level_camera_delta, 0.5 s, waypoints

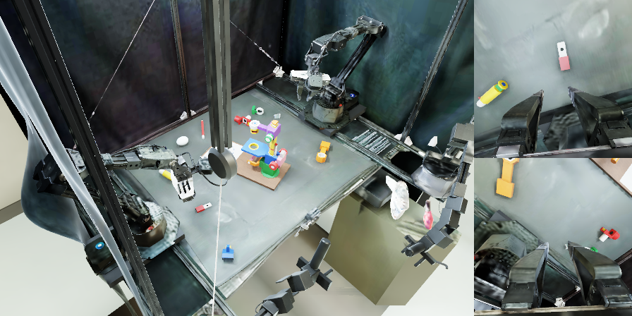R 268 815 1157, -13 99 -9, -99 -13 1, 27. L -173 928 756, 16 97 19, 33 13 -93, 37. Camera 1017, 0 71 71, 100 0 0

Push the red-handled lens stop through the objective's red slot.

R500500500500500500499 L513516489491485490501
